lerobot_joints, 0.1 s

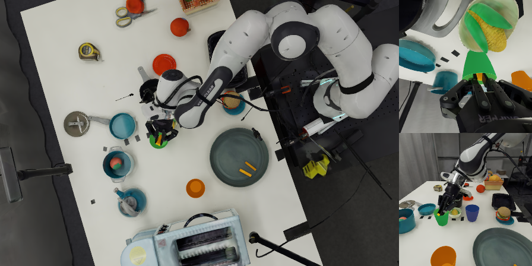R joints -54 61 47 -101 1 161 -81, 719 -68 72, 41 50 -76, -77 63 0, 20. Camera 586 53 1369, -3 -8 -100, -95 32 0
{"j1.pos": -54.4, "j2.pos": 61.1, "j3.pos": 47.2, "j4.pos": -101.0, "j5.pos": 1.0, "j6.pos": 160.5, "j7.pos": -81.5, "grip.pos": 22}

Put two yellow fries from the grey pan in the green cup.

{"j1.pos": -53.8, "j2.pos": 60.9, "j3.pos": 46.7, "j4.pos": -100.8, "j5.pos": 0.8, "j6.pos": 161.0, "j7.pos": -80.7, "grip.pos": 0}
